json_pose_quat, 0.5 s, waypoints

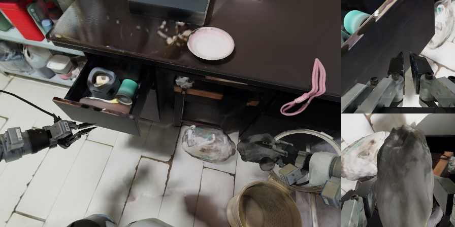R 414 -126 570, 25 66 -71, 24 67 70, 60. L 260 429 600, 73 -41 -55, -63 -72 -29, 9. Camera 111 81 1195, 44 18 -88, 39 -92 0
{"right": {"position": [0.414, -0.126, 0.570], "rotation": [0.072, 0.161, 0.910, 0.374], "gripper": 0.060}, "left": {"position": [0.260, 0.429, 0.600], "rotation": [0.038, 0.797, -0.373, 0.474], "gripper": 0.009}}

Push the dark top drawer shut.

{"right": {"position": [0.363, -0.212, 0.500], "rotation": [0.051, 0.200, 0.942, 0.263], "gripper": 0.030}, "left": {"position": [0.302, 0.457, 0.570], "rotation": [0.041, 0.792, -0.378, 0.478], "gripper": 0.000}}
